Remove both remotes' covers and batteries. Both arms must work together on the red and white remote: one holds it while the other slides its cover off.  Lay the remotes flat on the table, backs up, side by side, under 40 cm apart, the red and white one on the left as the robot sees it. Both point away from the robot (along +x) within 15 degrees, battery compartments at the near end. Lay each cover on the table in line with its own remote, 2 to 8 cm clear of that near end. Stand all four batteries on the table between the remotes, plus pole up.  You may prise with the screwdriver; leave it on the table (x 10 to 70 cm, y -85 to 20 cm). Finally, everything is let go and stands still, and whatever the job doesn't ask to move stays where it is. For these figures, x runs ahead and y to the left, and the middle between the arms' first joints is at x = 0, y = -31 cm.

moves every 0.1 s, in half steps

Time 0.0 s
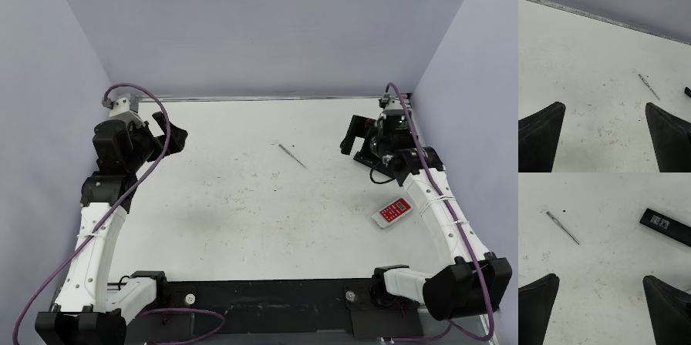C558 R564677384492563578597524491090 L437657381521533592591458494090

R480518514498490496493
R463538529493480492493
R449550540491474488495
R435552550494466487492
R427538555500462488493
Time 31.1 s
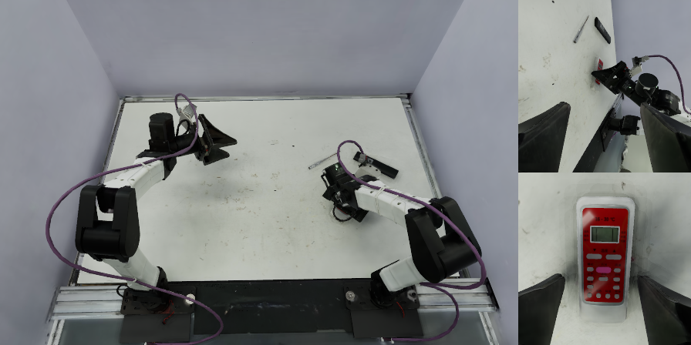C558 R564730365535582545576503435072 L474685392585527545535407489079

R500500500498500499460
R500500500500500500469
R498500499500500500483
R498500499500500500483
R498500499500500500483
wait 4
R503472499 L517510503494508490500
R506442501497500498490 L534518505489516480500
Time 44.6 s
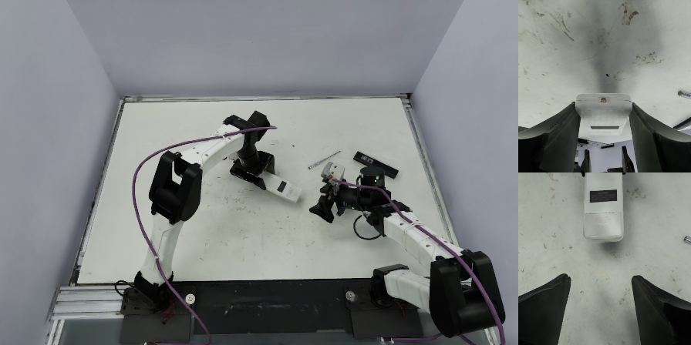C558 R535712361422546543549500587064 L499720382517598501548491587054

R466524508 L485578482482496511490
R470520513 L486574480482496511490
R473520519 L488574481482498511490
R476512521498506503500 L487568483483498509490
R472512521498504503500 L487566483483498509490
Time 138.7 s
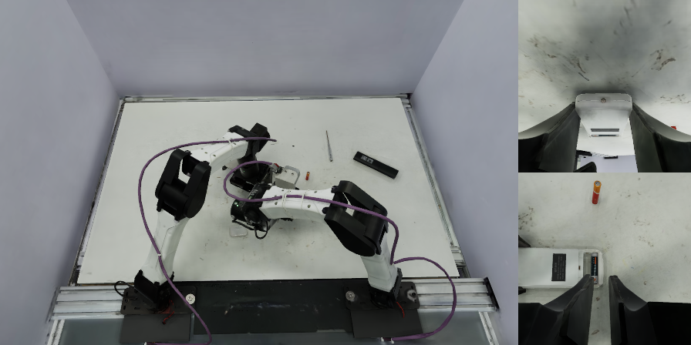C558 R520717363550549571586484451015 L497733379513599493549500587054

R501514510514496496500 L507504504
R499510511513496498500 L505504503
R496512511513496498500 L507504504
R496512511514496496500 L507504504
R497516510512496495500 L505504503
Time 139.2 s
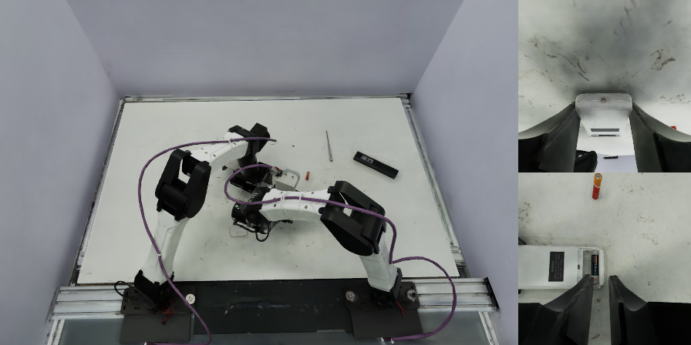C558 R520721364550549572586485451015 L497733379513599493549500587054

R500514509512496495500 L505502503
R500508509511496497500 L507504504
R497500510513496498500 L507502504
R497496510513496498500 L505504503
R497494510512496495500 L505504503
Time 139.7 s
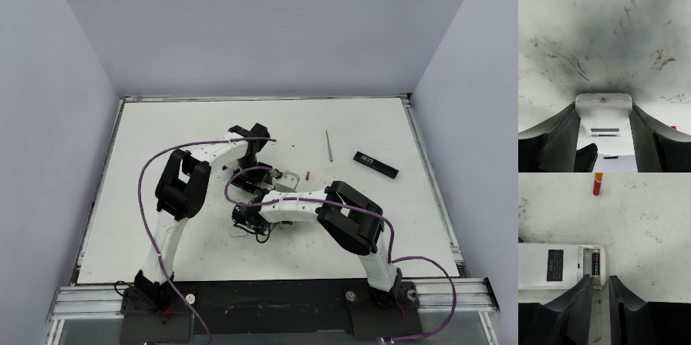C558 R520723364550549572586485451015 L497733379513599493549500587054

R500494509512496495500 L507504504
R500494509512496495500 L507504504
R499494506509498496500 L505504503
R498496503508498498500 L505502503
R497498501 L505504503
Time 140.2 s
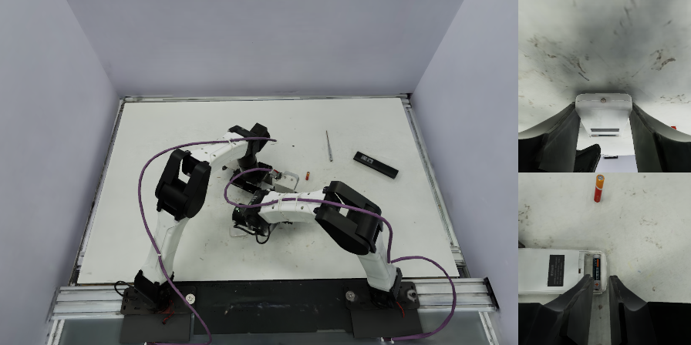C558 R520722365550544574586486451015 L497733379513599493549500587054

R497496501 L507504504
R498498499 L505504503
L505504503
L505502503
R502508501 L505504503
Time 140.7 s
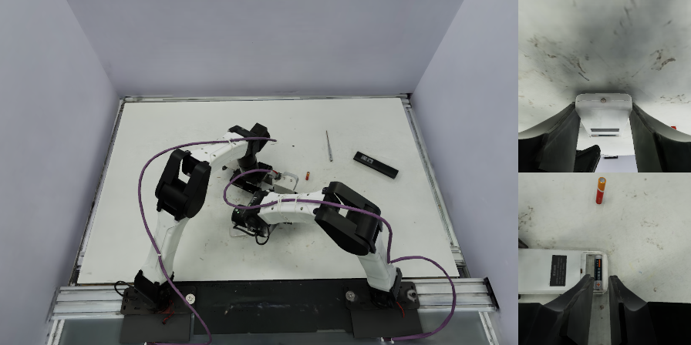C558 R520722365550543575586486451015 L497733379513599493549500587054

R502512504 L507504504
R502516504 L507504504
R503518506 L507504504
R504520509 L507502504
R506522510 L507502504
